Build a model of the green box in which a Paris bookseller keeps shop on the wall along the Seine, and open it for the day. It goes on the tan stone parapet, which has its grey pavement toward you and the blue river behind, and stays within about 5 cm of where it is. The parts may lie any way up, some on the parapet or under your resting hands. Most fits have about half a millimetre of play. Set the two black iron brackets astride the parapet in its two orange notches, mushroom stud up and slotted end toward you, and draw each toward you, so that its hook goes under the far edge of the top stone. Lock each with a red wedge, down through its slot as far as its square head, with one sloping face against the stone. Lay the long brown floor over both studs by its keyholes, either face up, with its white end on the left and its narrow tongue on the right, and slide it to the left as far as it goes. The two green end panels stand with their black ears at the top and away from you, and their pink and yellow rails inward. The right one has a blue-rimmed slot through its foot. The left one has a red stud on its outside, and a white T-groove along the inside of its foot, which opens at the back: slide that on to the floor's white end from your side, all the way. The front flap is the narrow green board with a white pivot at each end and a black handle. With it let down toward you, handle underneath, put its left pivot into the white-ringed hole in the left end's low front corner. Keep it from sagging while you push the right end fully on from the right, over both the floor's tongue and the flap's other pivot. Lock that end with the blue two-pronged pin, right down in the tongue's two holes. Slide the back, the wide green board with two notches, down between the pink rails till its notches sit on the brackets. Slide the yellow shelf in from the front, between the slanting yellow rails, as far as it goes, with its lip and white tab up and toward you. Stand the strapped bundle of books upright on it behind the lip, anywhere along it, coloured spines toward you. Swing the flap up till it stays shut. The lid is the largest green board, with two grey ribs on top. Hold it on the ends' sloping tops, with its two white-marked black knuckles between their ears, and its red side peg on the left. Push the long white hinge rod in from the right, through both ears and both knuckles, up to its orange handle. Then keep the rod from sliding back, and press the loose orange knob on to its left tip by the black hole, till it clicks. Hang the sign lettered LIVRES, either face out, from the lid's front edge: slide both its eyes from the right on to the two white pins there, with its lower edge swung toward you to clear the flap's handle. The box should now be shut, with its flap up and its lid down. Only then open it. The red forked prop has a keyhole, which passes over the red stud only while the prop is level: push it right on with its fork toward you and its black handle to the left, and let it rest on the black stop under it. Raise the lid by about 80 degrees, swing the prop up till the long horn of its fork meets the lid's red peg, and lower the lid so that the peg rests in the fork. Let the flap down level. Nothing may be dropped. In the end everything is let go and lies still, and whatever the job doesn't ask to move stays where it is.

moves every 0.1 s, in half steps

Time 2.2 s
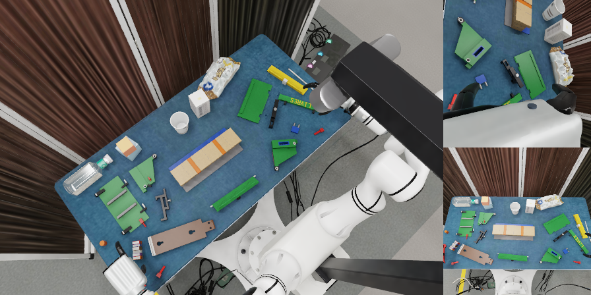C570 R584743380434575500443449564103e654679336 L430754248478584550438448559103e472686179

R496506500504500495489
R493512501506500492488
R483524499511498485484
R476532500519498478490
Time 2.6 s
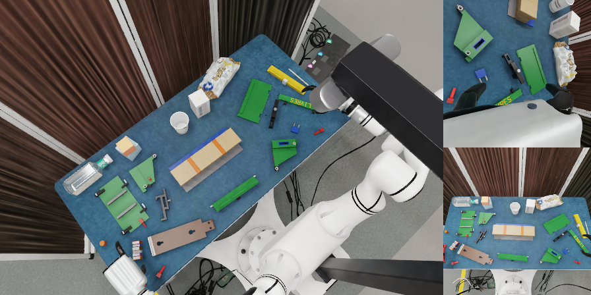C570 R583746380439579505439449561088e654680336 L430754248478584550438448559103e472686179

R470536497521496475484
R470538497521496475490
R470540497521496475486
R469540496522498473490
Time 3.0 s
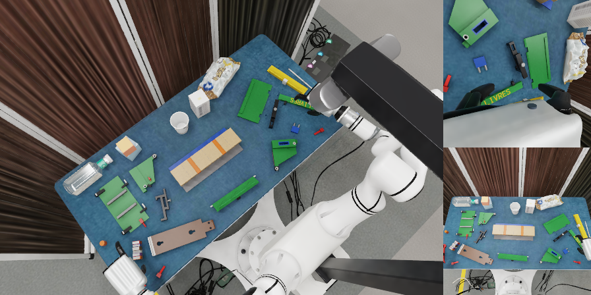C570 R577755380459589521426454549062e651686338 L430754248478584550438448559103e472686179

R468540498524498474485
R469540496521496475490
R470542497521496475486
R470540499521498475491
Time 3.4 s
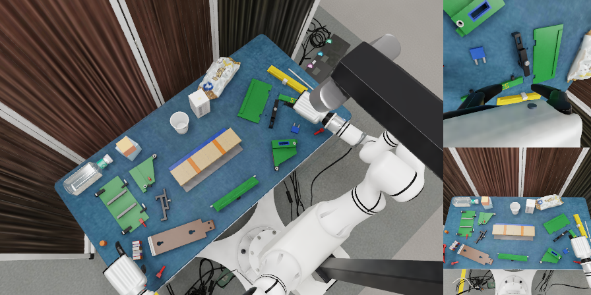C570 R571764380476590536416462540039e647693340 L430754248478584550438448559103e472686179

R469542496522498473500
R469540496524496474500
R469542496521496475500
R471542500522498473500
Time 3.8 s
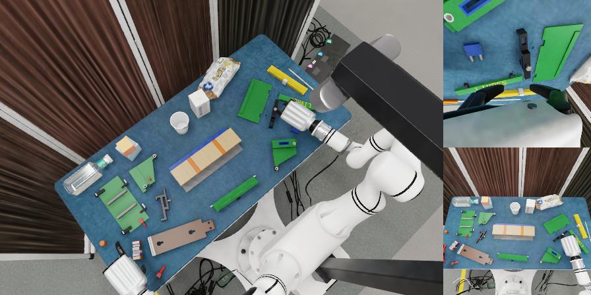C570 R566772380494585552409474532037e641702341 L430754248478584550438448559103e472686179

R470542499522498473500
R469542496522498473500
R470542497524496474500
R470542497523496475500
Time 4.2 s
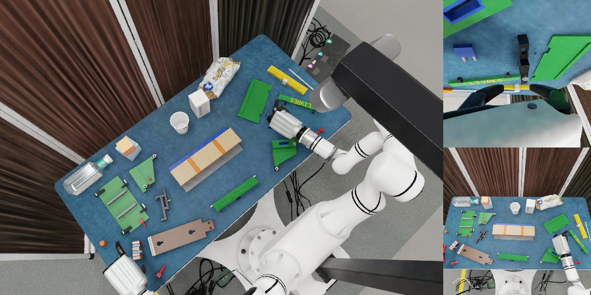C570 R560780379509574567404488527037e634712340 L430754248478584550438448559103e472686179

R483526499512498484500
R485524499509500486500
R487526505514500485500
R482526500513498486500
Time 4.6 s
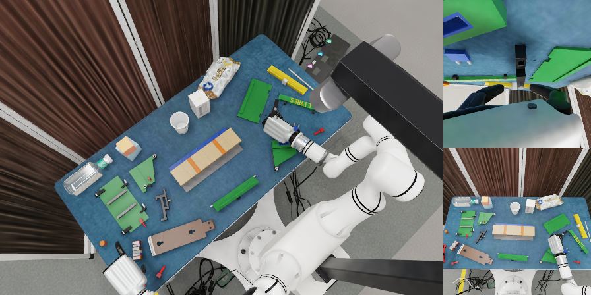C570 R557785380516566573403496525037e628717338 L430754248478584550438448559103e472686179

R490520506509498491500
R496518509505500494500
R500516509503500495500
R497514507503498495500
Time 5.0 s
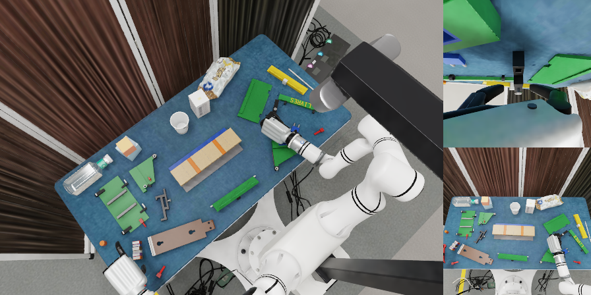C570 R556789381519562576403500525037e626720337 L430754248478584550438448559103e472686179

R497508505
R499508506
R503510508
R501508507
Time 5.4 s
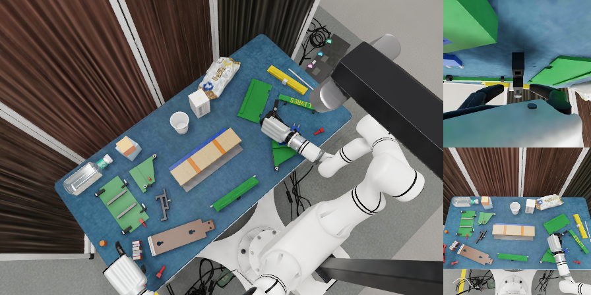C570 R556790383520562576403500525037e625720337 L430754248478584550438448559103e472686179

R499504502
hold
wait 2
R499504502
R500506504
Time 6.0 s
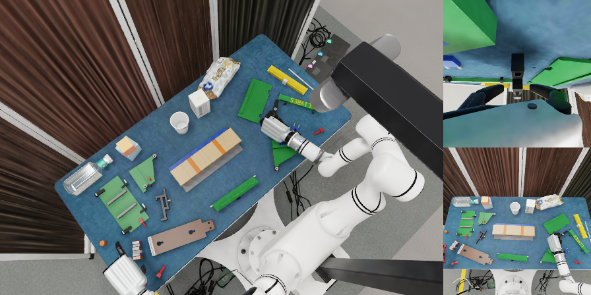C570 R556791383519562576403500524037e624720337 L430754248478584550438448559103e472686179

R501508507
R503508508
R503506508
R503506508
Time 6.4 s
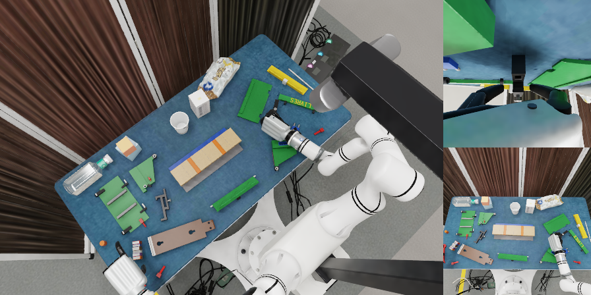C570 R557792385519562576403500525037e624721337 L430754248478584550438448559103e472686179

R501508507
R501508507
R500504504
hold
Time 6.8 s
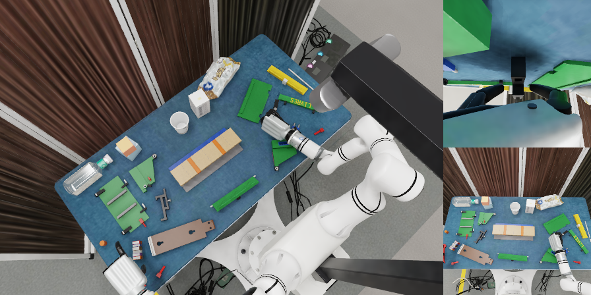C570 R557793386519562576403500524037e623721337 L430754248478584550438448559103e472686179

hold
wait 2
R500502500500500500486
R501502503500500500486
R501502503500500500489
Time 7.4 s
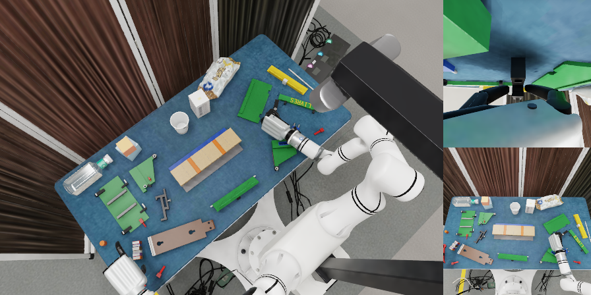C570 R557793387519562576403500524020e623721337 L430754248478584550438448559103e472686179

R501502503
R499502502500500500485
R500502500500500500488
R500500500500500500491
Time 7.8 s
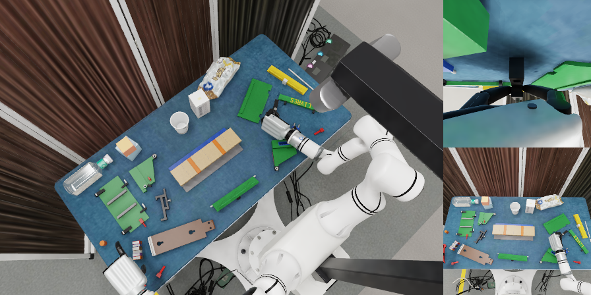C570 R557794387519562576403500524015e623721337 L430754248478584550438448559103e472686179

R500500500500500500491
R500500500500500500491
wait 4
R500496500
R500490500
R500472500
R498456499
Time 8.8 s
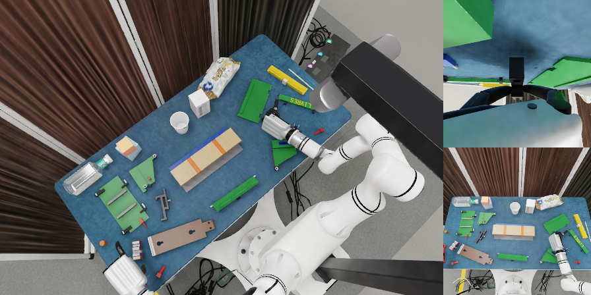C570 R557791386519562576403501524015e624719338 L430754248478584550438448559103e472686179

R480448490499492502491
R467448482499486502491
R451458472500478500491
R444470464500474500491
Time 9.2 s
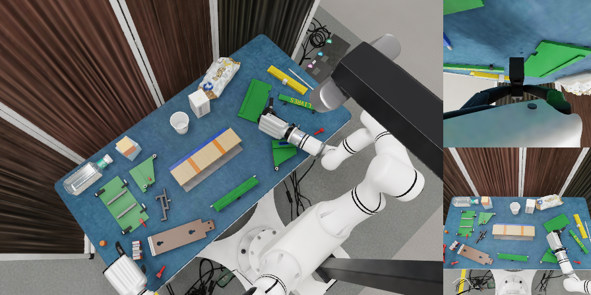C570 R550782382510562578401501513015e625712343 L430754248478584550438448559103e472686179

R453480469500478500491
R452482470500478500491
R447480468500476500491
R448478469500478500491
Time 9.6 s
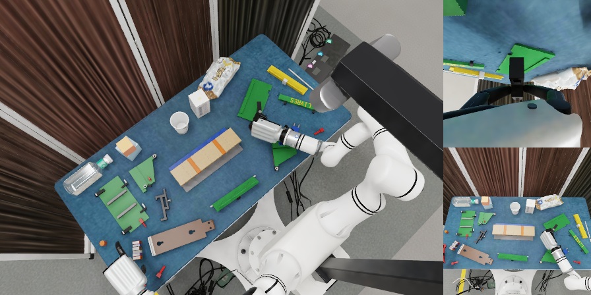C570 R539778375498562578400501497015e622708347 L430754248478584550438448559103e472686179

R451480468500476500491
R448480466500474500491
R450480470500476500491
R458484476500482500491
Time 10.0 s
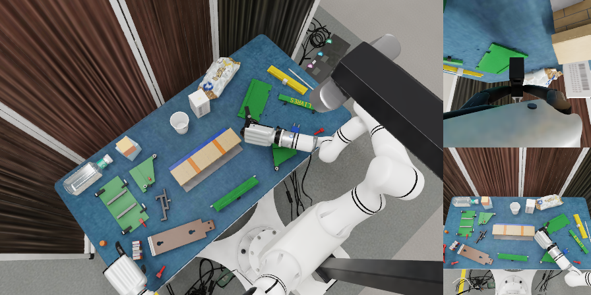C570 R530774369485563576402500480015e617703350 L430754248478584550438448559103e472686179

R467486480500486500491
R471488482500488500491
R477490487500488500491
R481492489500490500491
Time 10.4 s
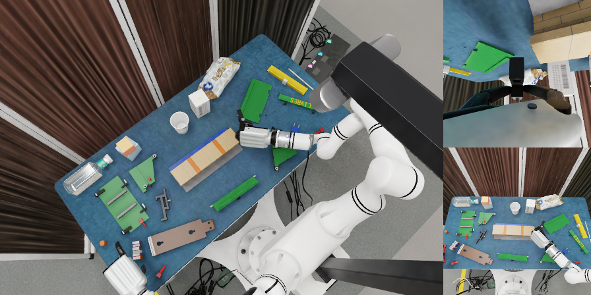C570 R525772365479564574404500473015e614701351 L430754248478584550438448559103e472686179

R489494495
R489496495502496501491
R487494494500494500491
R486494493500494500491
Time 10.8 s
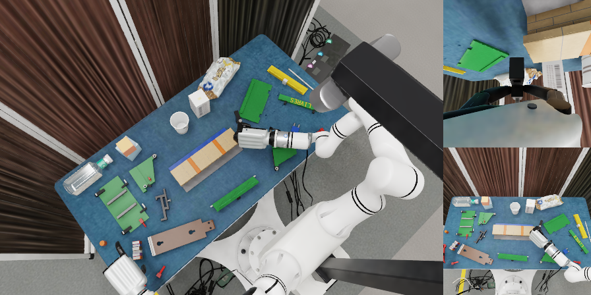C570 R522772364476564573405500468015e613700352 L430754248478584550438448559103e472686179

R487494494502494501491
R491496496
R496496500
hold
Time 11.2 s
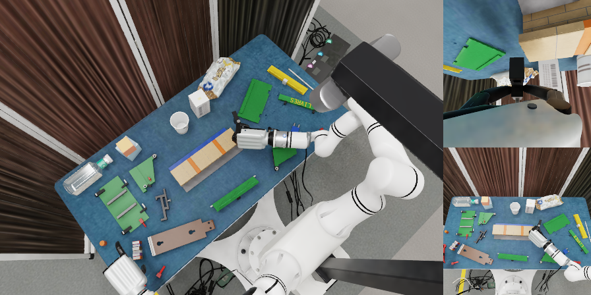C570 R521771363474563573406500466015e612699352 L430754248478584550438448559103e472686179

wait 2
R487498494500494500491
R476500486500490500491
R457500473501480498491
R444502464501474498491
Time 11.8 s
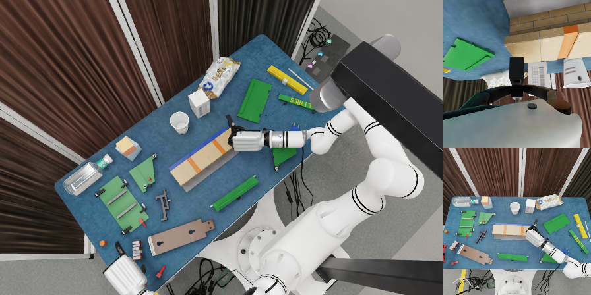C570 R514771359467564569410500457015e607698352 L430754248478584550438448559103e472686179

R452500470503480499491
R460504477500482500491
R461506475500482500491
R463504480504484500491
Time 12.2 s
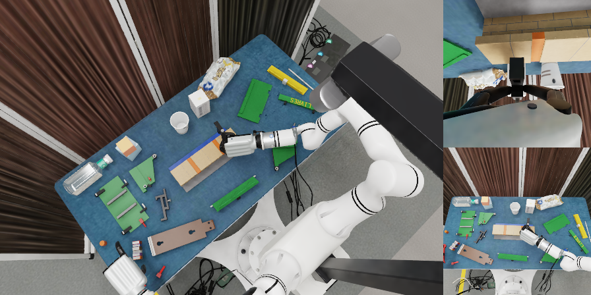C570 R506772354459564564416500446015e600698352 L430754248478584550438448559103e472686179

R469504481500486500491
R485502490500492500491
R487504494502494501491
R487510494
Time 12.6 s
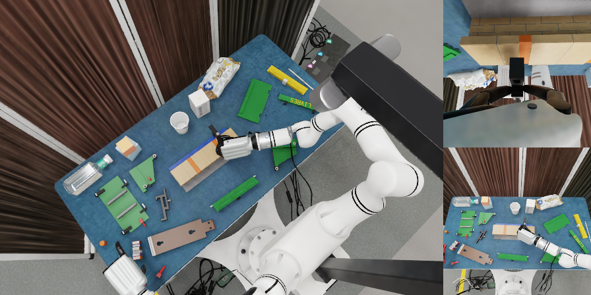C570 R502773352456565562419500441015e596698351 L430754248478584550438448559103e472686179

R488510492502494501491
R490510493
R489508495502496501491
R494510495
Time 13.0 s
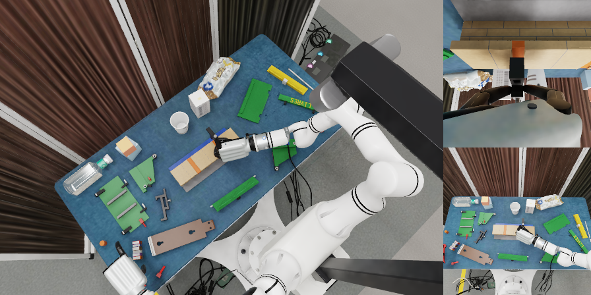C570 R500775350454564561421501439015e594700350 L430754248478584550438448559103e472686179

R498510499
R500508500
R502504501
hold
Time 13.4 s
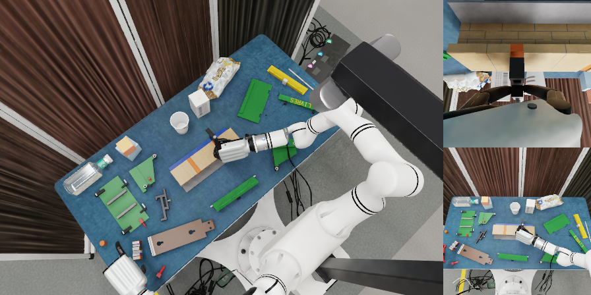C570 R500776350453564561421501438015e593701349 L430754248478584550438448559103e472686179

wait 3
R500502500503500495491
R500502500507500490491
R499502502512500484491
R500502500515500483491
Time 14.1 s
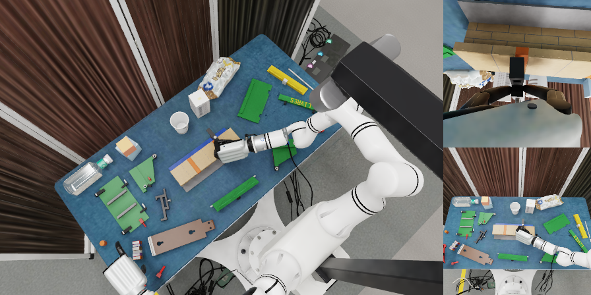C570 R500777350458564564421509439015e593698350 L430754248478584550438448559103e472686179

R498504499508500488491
R497506496503500495491
R497506501
R498508499
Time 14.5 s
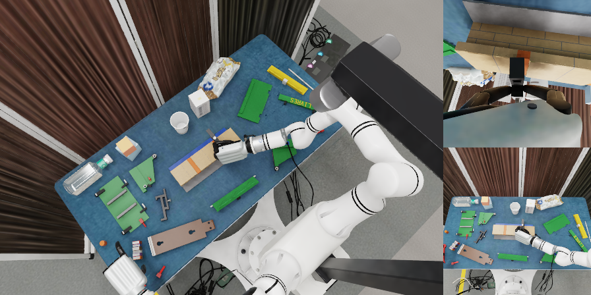C570 R500779350461563567422516439015e592697351 L430754248478584550438448559103e472686179

R498508499
R500510500
R500512500
R500512500
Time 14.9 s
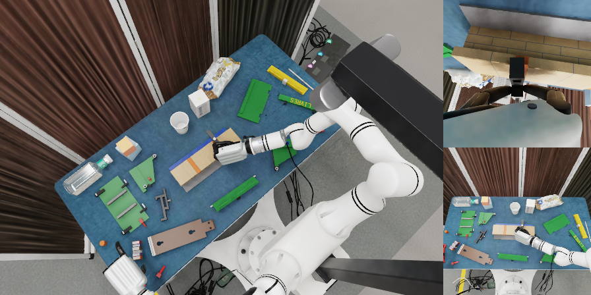C570 R500781350461563567422516439015e591698350 L430754248478584550438448559103e472686179

R500510500
R502508501
R500508500
R500506500
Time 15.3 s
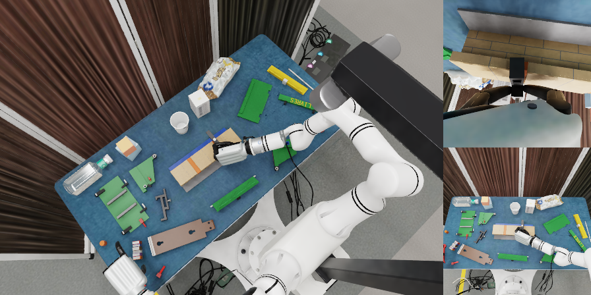C570 R500782350461563567422516439015e591700349 L430754248478584550438448559103e472686179

R500506500
R500506500
R500506500
R502506501
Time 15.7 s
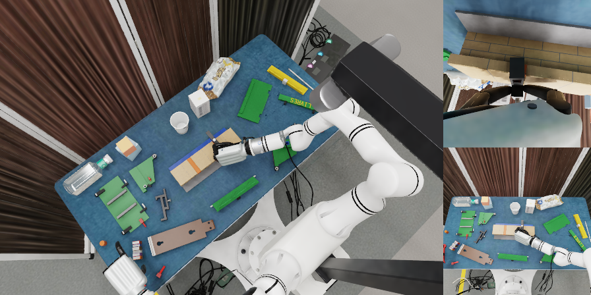C570 R500783350461563567422516439015e591701349 L430754248478584550438448559103e472686179

R502508501
R502508501
R504506502
R500500500500500500491
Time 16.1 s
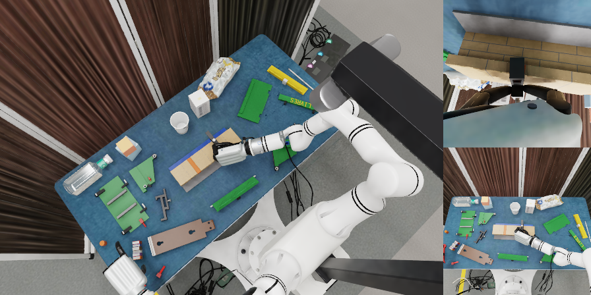C570 R499783350460563567422515439015e590702348 L430754248478584550438448559103e472686179

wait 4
R499500497
R499500497497500501491
R499500497495500502491
R499500497492500507491
R501502498491500514491
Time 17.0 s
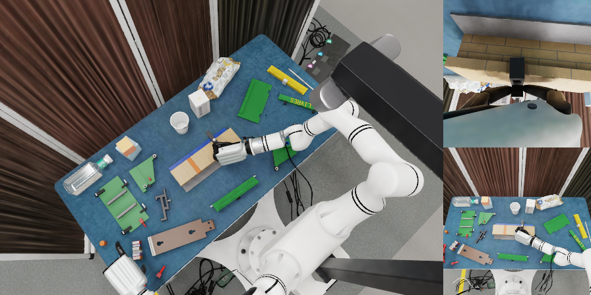C570 R499783350458564564421510439015e591703348 L430754248478584550438448559103e472686179

R501502498492498512491
R501502498495498506491
hold
hold
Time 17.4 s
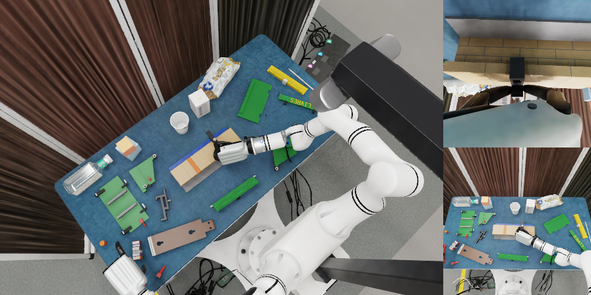C570 R500783350455564562421505439015e591706347 L430754248478584550438448559103e472686179

hold
hold
R499500497500500500524
R499500497500500500524
R499500497500500500516
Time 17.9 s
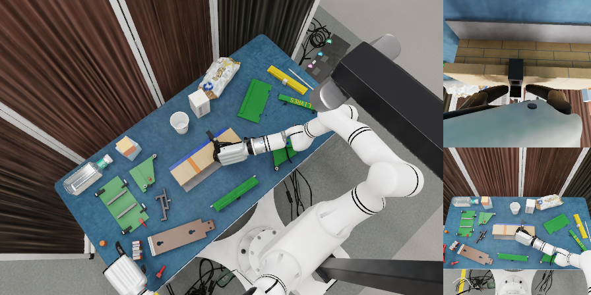C570 R500784350455565562421504438025e591706347 L430754248478584550438448559103e472686179

R498498504502500501505
hold
hold
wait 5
R497490505
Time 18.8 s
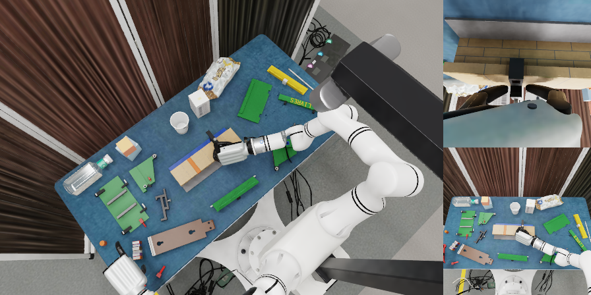C570 R500783350455564562421505438025e591706347 L430754248478584550438448559103e472686179

R493482510
R487468518500500500496
R484462524
R483470525500500500490
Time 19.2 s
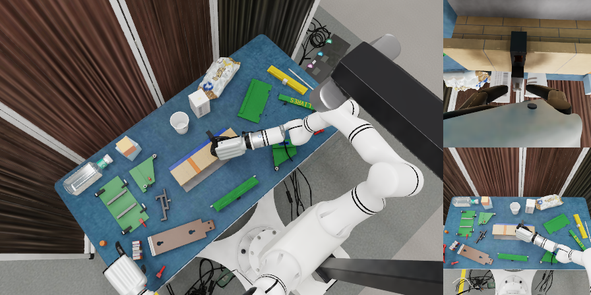C570 R497777354455564562421504438024e590702348 L430754248478584550438448559103e472686179

R485484522500500500491
R486494520500500500489
R484498519500500500493
R486502515500500500491
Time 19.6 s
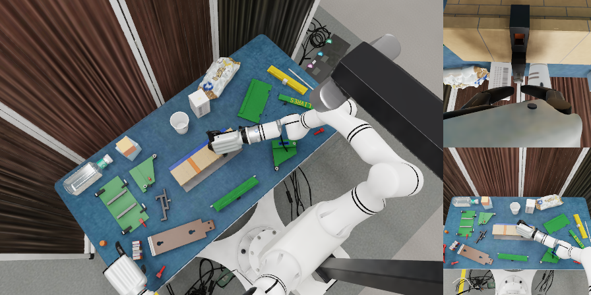C570 R494776358455564562421504439004e588701348 L430754248478584550438448559103e472686179

R489502515
R494504508
R496508503
R498514499
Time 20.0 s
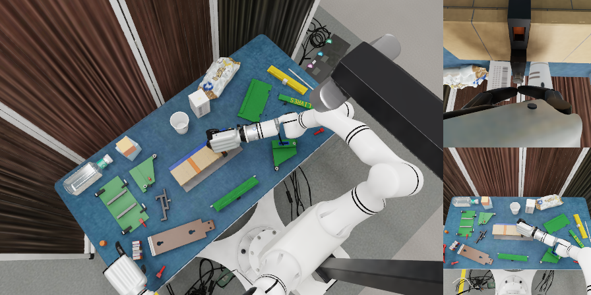C570 R492777360455564562421504439000e587703347 L430754248478584550438448559103e472686179

R500514500
R500514500
R502514501
R503510499
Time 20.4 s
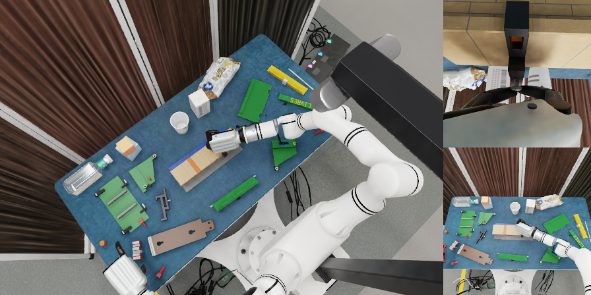C570 R492779360455564562421504439000e586705345 L430754248478584550438448559103e472686179

R503504499
hold
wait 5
R503502499
R504502497
